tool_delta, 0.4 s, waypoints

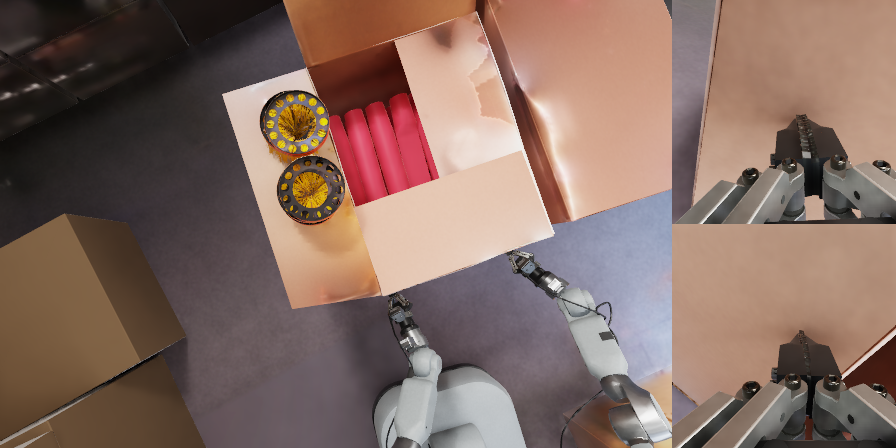R 601 1360 32, -55 51 66, 61 -29 74, 0. L 191 1367 -109, -33 44 84, 76 -40 51, 0. Camera 1794, 0 100 8, 100 0 0

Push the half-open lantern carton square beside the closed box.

R505506500500500500500 L503505501500500500500
